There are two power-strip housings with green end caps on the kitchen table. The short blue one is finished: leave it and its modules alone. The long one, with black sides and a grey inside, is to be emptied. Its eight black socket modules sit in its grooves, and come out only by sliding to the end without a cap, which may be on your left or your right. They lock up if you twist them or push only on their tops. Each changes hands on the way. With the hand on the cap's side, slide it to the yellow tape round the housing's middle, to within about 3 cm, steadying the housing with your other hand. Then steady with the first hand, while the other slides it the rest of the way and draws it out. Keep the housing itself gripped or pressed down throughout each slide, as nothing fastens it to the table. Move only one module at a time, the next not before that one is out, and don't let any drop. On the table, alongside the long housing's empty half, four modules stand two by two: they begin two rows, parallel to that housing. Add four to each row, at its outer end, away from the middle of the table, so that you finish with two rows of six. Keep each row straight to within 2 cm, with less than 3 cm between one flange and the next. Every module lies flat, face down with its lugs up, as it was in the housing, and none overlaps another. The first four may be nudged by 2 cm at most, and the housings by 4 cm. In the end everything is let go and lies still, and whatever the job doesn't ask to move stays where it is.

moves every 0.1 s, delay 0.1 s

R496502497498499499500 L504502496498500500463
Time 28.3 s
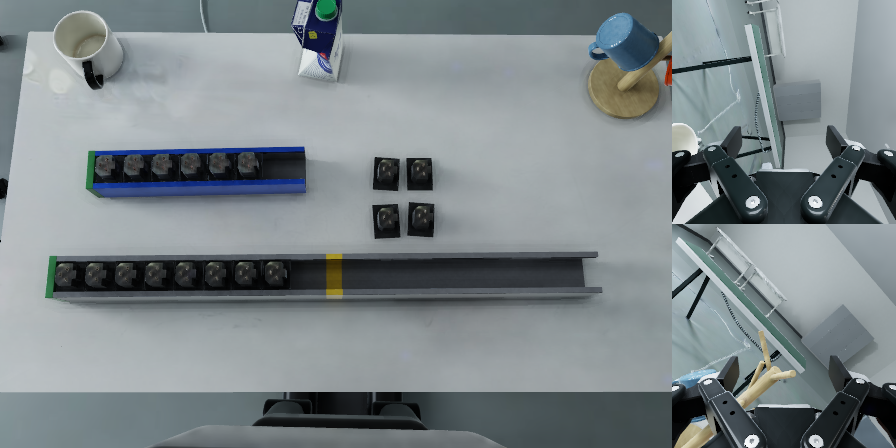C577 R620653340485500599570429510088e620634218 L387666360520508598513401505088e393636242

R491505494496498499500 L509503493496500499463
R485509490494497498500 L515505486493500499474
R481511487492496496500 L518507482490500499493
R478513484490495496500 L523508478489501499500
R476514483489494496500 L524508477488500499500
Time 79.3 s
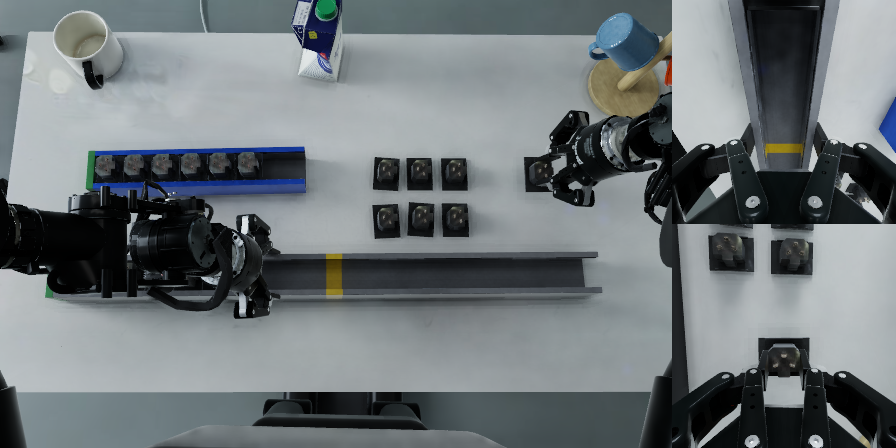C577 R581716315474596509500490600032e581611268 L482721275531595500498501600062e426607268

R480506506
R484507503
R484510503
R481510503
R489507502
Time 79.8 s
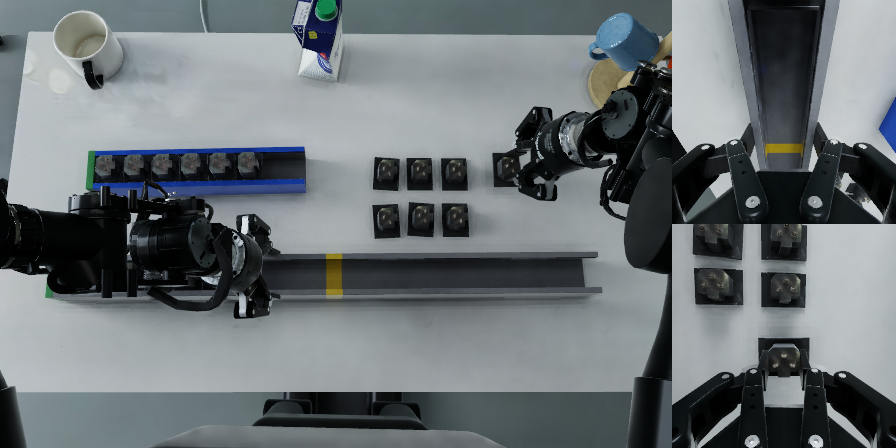C577 R571720318474596510500490600032e576614270 L482721275531595500498501600062e426607268

R493507502
R494509501
R494509500
R495507500
R495507500
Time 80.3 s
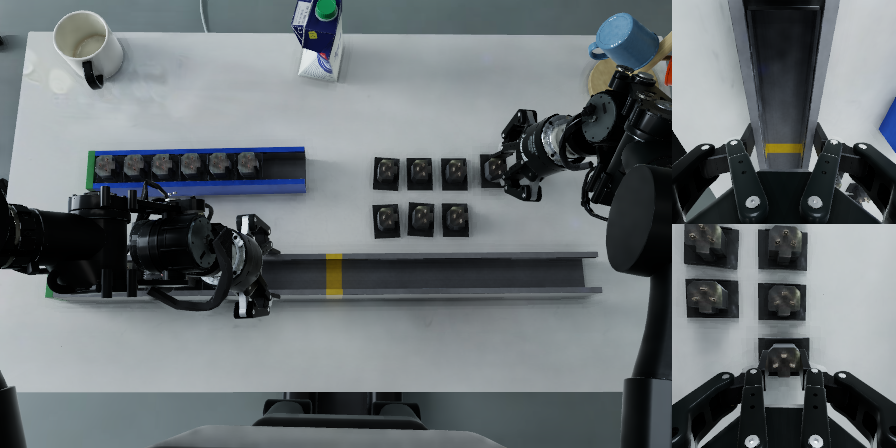C577 R567723319474596510500490599032e574618270 L482721275531595500498501600062e426607268

R497505500
R498505500e504505499
R499506500
R500504501500501501514
R501502500500501500514
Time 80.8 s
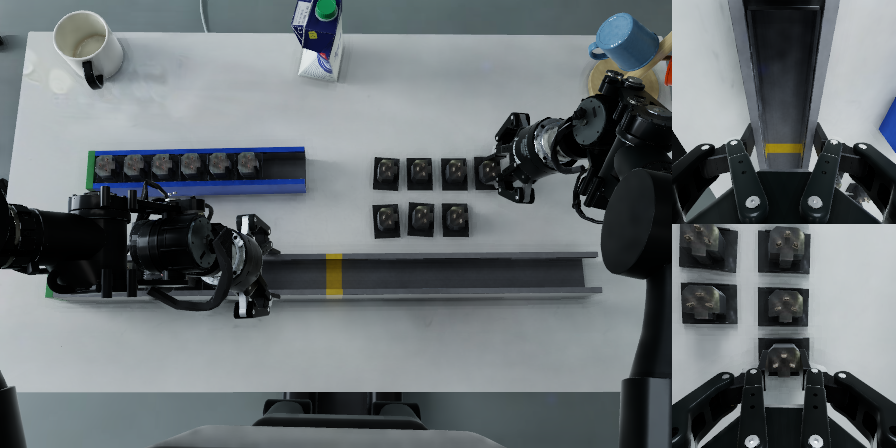C577 R566726319474596509499490599034e575620270 L482721275531595500498501600062e426607268

R500501500500500500510
hold
hold
hold
hold
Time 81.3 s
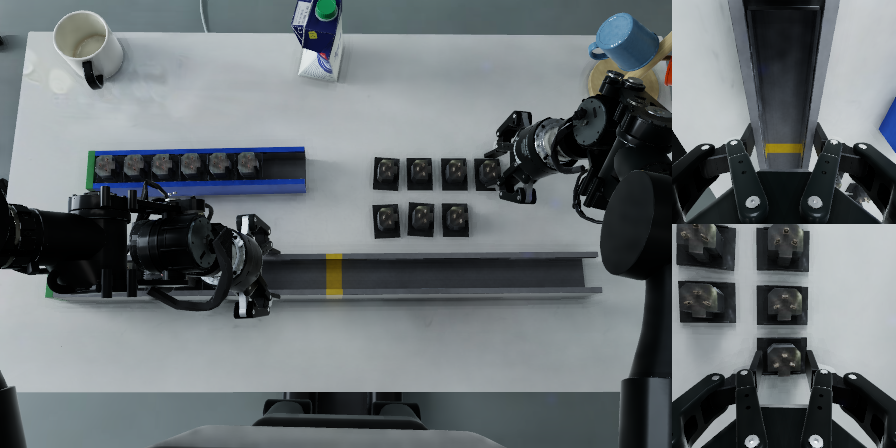C577 R566726319474596510500490599045e575620270 L482721275531595500498501600062e426607268

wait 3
R501494499 L500500500500500500517
R503489499 L500500500500500500517
R504480498501501500533 L497495500500500500512
R504475494501501500533 L494491500
R496475487500500500521 L489490499
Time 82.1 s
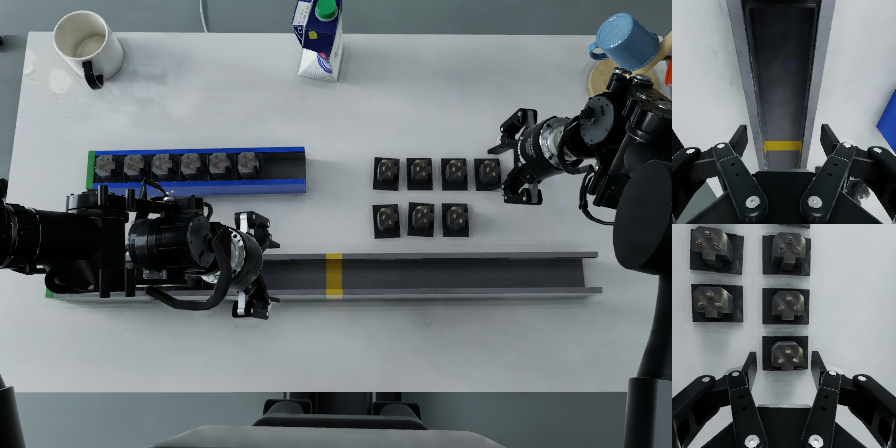C577 R566721317474596509500490600065e575614270 L482720275532595500498500600078e425606267

R489478482499500500505 L485491498
R483485478 L483493498500500501494
R481489477498501499500 L482496499500500501494
R479493475497500499500 L482498498499500501487
R477494476497500500500e495484497 L481499498499500500487
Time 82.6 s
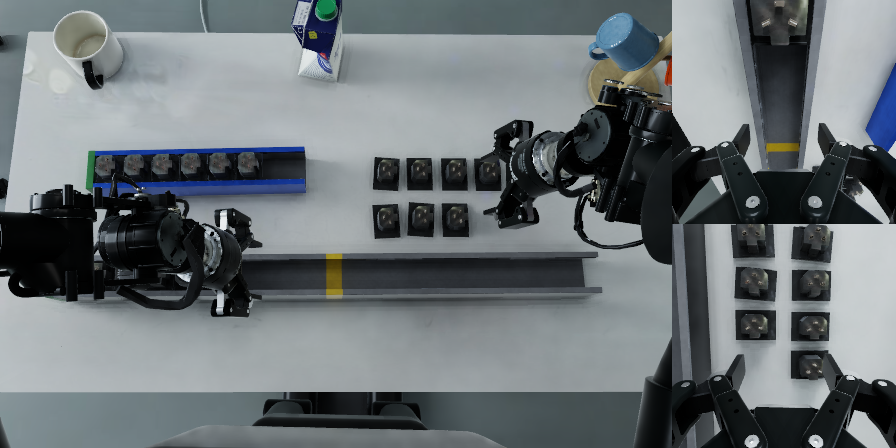C577 R559713307474596507500492600078e572599269 L475716275531595501499500600072e420602265

R477496475497500500500e496487497 L481499498500500500487
R477496476497500500500 L481500498500499501487
R478498475497500500500 L482500498499500501487
R478498475497500500500 L482500498499500500491
R479499474 L481500499
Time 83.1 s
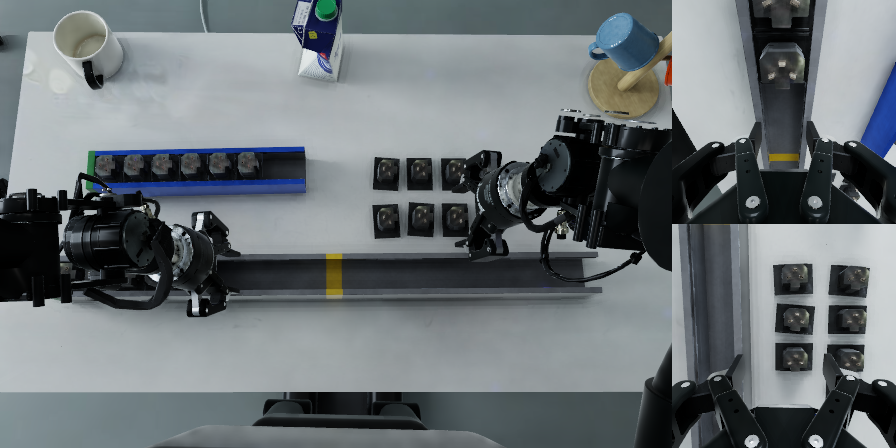C577 R547712294474596502500498600078e569593268 L466715275531595500499500600049e415600262

R478499475 L480501499
R478501474499500500500 L481501498
R479502474e498498500 L482501498
R488501484e503500500 L488500499
R488503488 L489501499
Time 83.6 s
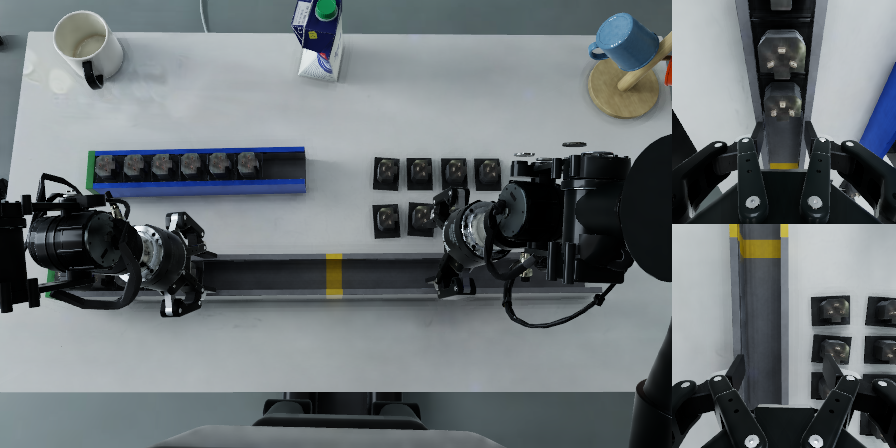C577 R536712282474597500500500600078e564590267 L458716275532595500499500600047e410599259

R487505489 L488501499
R486506486 L487501499
R492504492 L492501499
R494506496e506508503 L493501499
R495508498e508510503 L493501499e493502496
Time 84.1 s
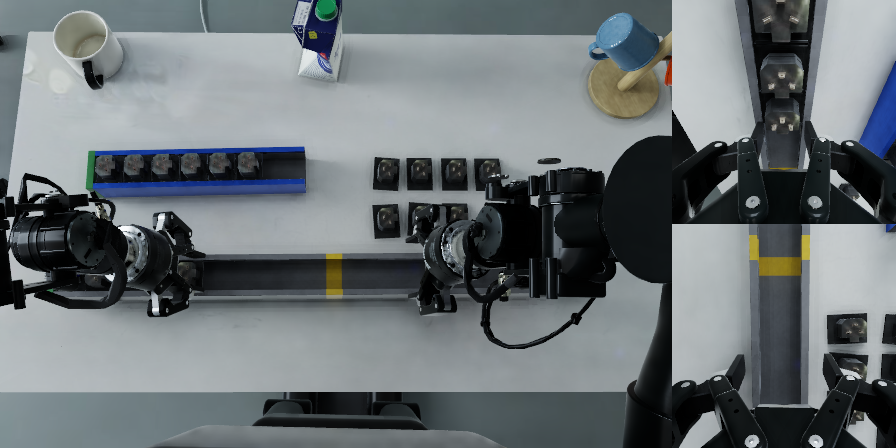C577 R531714277474597500500500600078e562592268 L454716275532595501499500600047e407599258

R494507499 L493501499e493502496
R496506499 L494501498
R496506499 L494501498
R498504500 L495502498
R499504500e507507502 L495502498
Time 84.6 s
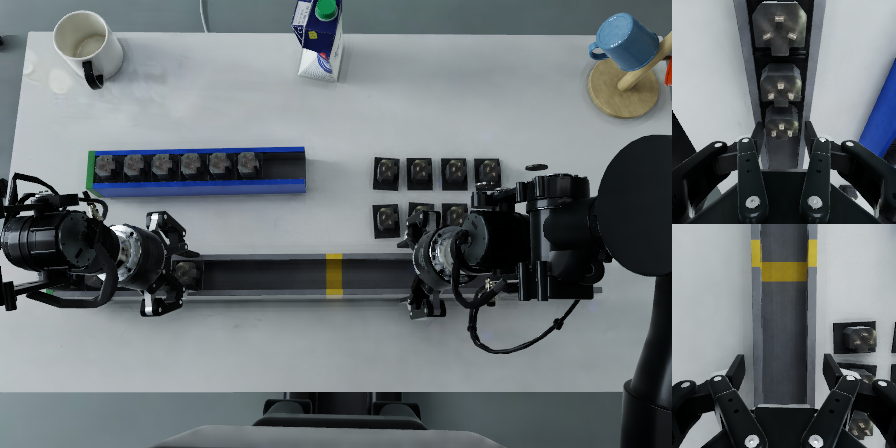C577 R528718276473596500500500600078e563596269 L452716275532595501499500600047e405599257

R499506501e509509502 L495502497
R499505501 L495501498
R500502501 L497501498
L498501498
L498501498
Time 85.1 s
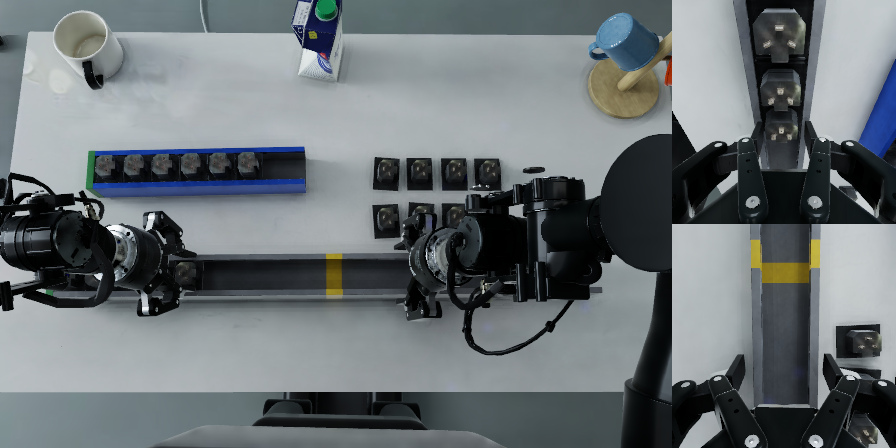C577 R527719276474596500500500600078e565599270 L451716275532595501499500600047e405599256

R502500501 L498501498
R502500501 L498501498
L499501498
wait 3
R500500501500500500494 L500500500500500500494
R500500501500500500494 L500500500500500500494
R500500500500500500487 L501500500500500500487
R500500500500500500487 L501500500500500500487
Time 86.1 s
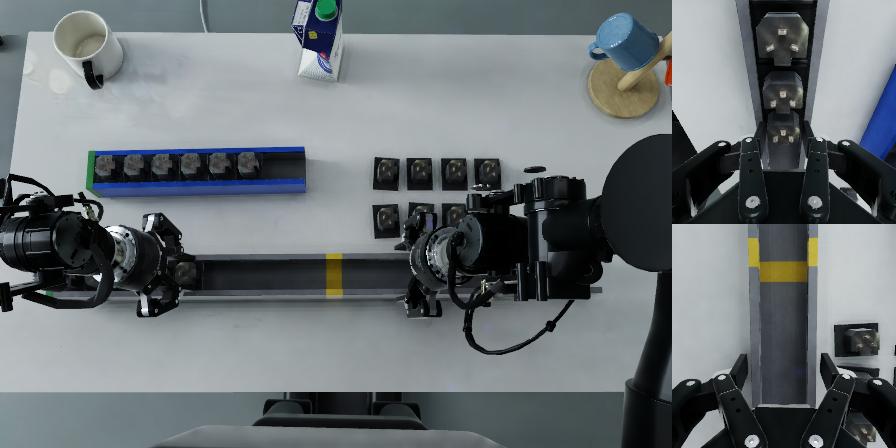C577 R528719276474596500500500600071e565599270 L451716275531595500499500600040e405599256

R500500500500500500487 L505499500500500500487
R500500500500500500490e507503500 L509499500500500500491
R500500500500500500491e508503500 L517499500500500500494
R499500500499500500494 L522499501500500500494
R500500500499500500494 L529500500500501499504
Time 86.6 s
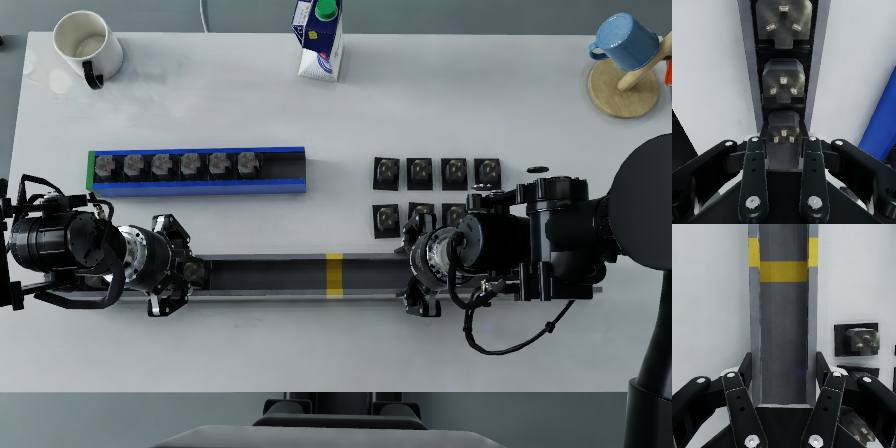C577 R528719276474597500500500600062e567599270 L455716275531595500498500600033e407600258

R500500500500500500504 L533500500
L536500499
L536500499
L536500499
L535500501
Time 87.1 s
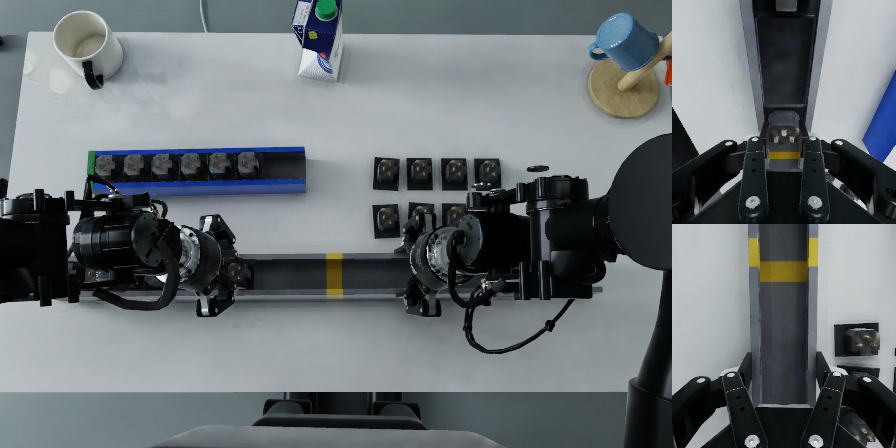C577 R528719276474597500500500600062e567599270 L471716274531595500498501600033e416602264

Re507503500 L535500501
Re507503500 L535500501
L536500500
L536500500
L535500500
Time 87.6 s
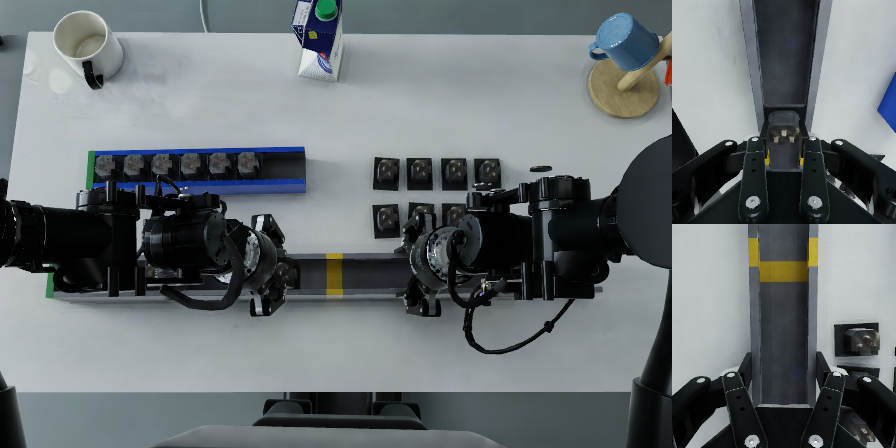C577 R528719276474597500500500600062e569600270 L488716275531595500498501600033e428606268

L535500501
L532500501
L528500500
L519500500
L513499501
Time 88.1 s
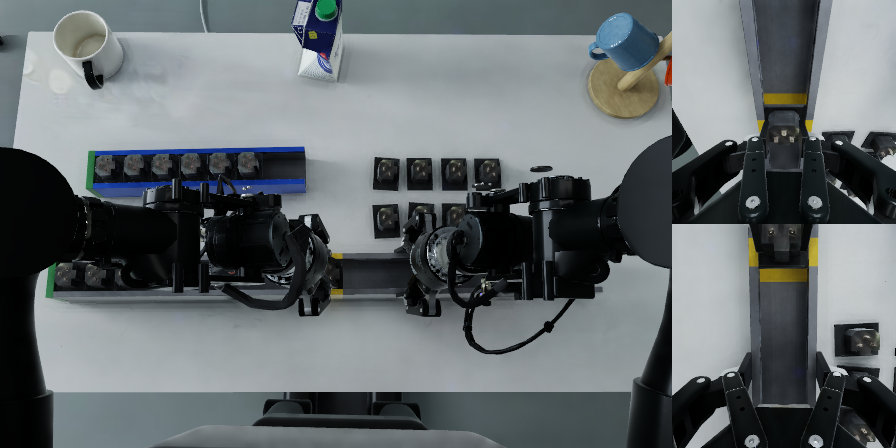C577 R528719276474597500500500600062e569600270 L503716275531595500499501600033e439609270

L507499501500500500514
L504499500500500500514
R500500499500500500516 L500500500500500500540
R500500499500500500516 L499499501500500500535
R498495500500500500512 L494499501500500500522
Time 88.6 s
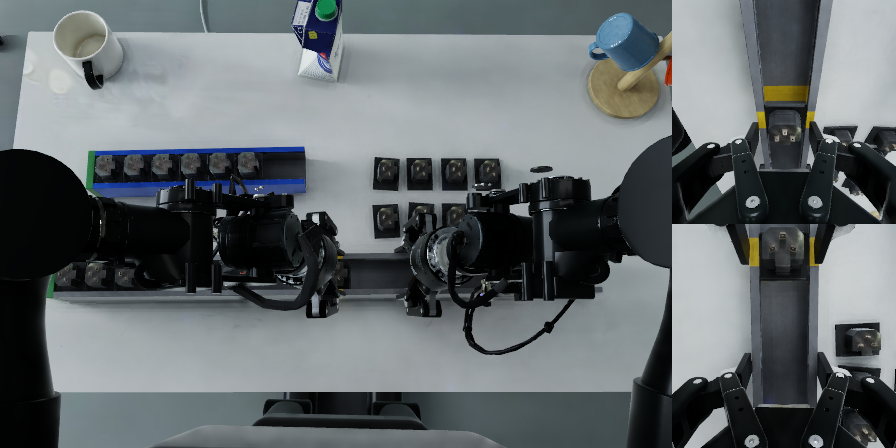C577 R528719276474597500500500600070e569600270 L505716274531595500499501600064e441609270

R496490501 L489499501500500500506
R487487501 L483499501
R481487501e497496499 L478499501e487490498
R474492500500499500494e493502501 L474500501e484490497
R470495500500500501494 L471500502
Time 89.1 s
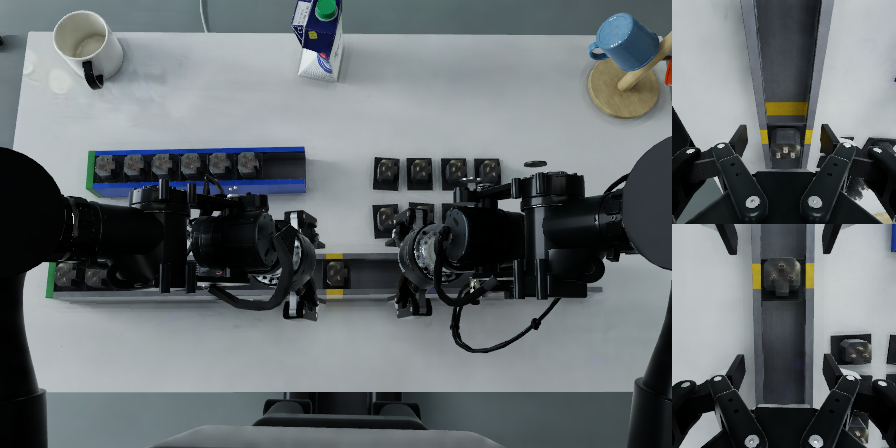C577 R522715276474597500500500600077e567598269 L497716274531595499499501600078e436607269

R480498499500499500487 L482499502
R483500499501499500487 L485501502
R482500500501500500487 L485502501
R481500499500499500487e496510502 L482503500
R488501500500499500487e502510502 L490502500
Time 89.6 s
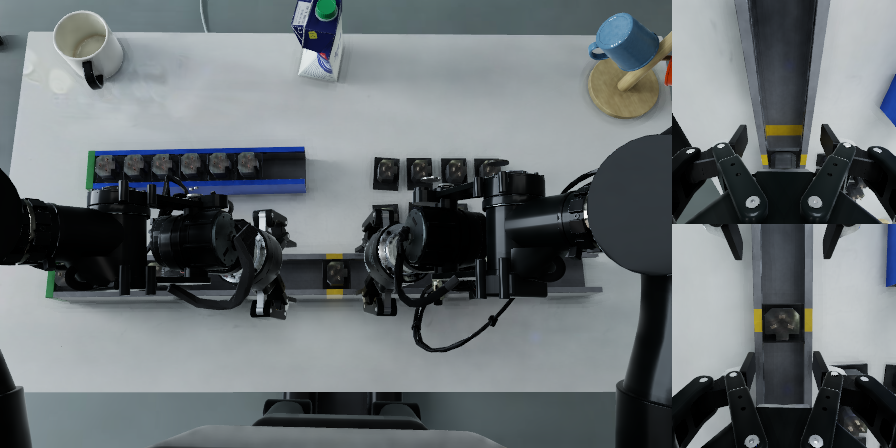C577 R512714276474597500500500600057e562599270 L487717275531595500499500600078e429605268

R489500499500500501491 L493503500
R491500500 L493504500
R490501500 L492505500
R491501500 L494504499
R492500499 L494504500
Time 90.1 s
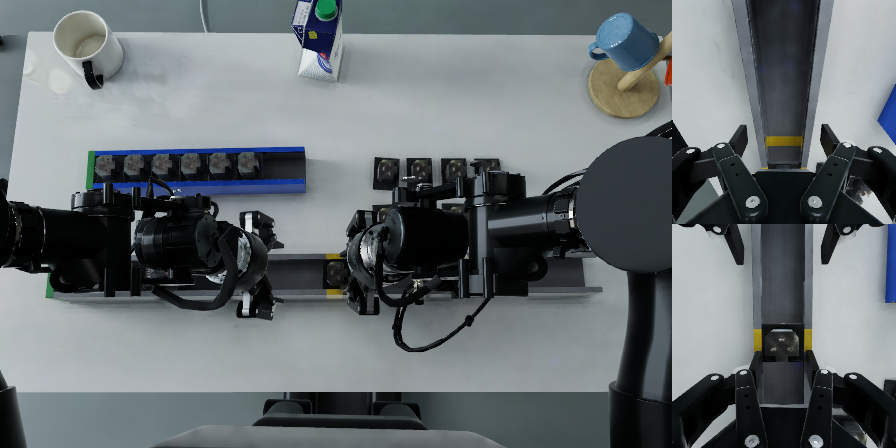C577 R507714276474597500500500600046e561602271 L483719275531595500499501600078e427606268

R495500499e502506501 L497502500
R495501500e502506501 L498503500
R493501501 L499505501
R495500500 L499504502
R498500499 L500502502
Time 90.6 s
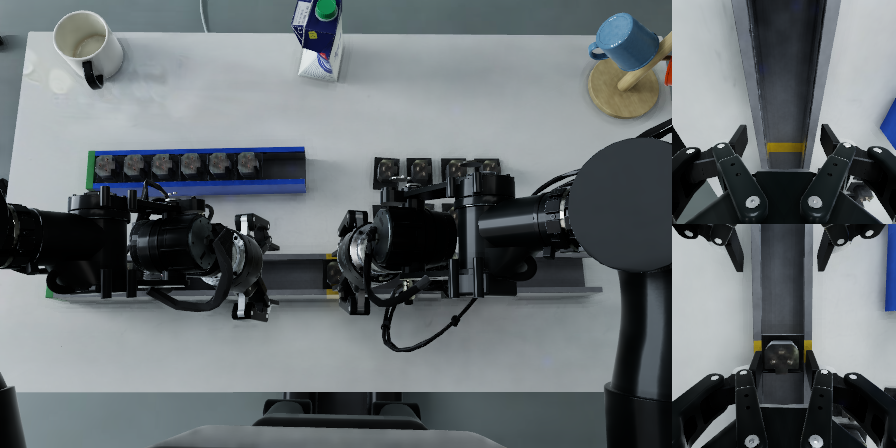C577 R504715276474597500500500600046e560604271 L482721274531595499499501600078e426607268

hold
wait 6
R500500500500500500494 L500500500501500500494
R500500500500500500494 L500500500500500500494
R500500500500500500487 L500500498500500500487
R501500500500500500487 L500500500500500500487
